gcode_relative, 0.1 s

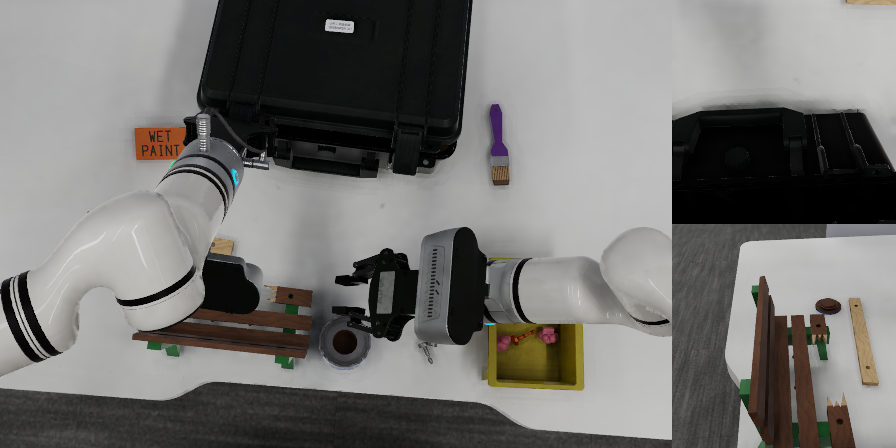R 292 3 88, 1 74 -67, 100 0 1, 27. L 450 130 158, 63 -3 -78, 3 100 -1, 32. Camera 156 3 975, 23 2 -97, 10 -99 0

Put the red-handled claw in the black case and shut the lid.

T1 G91 G1 X0.0 Y0.0 Z0.0 A0.0 B0.0 C0.0 S26.0
T2 G91 G1 X-0.8 Y0.0 Z-2.8 A-0.1 B-0.6 C0.0 S0.0
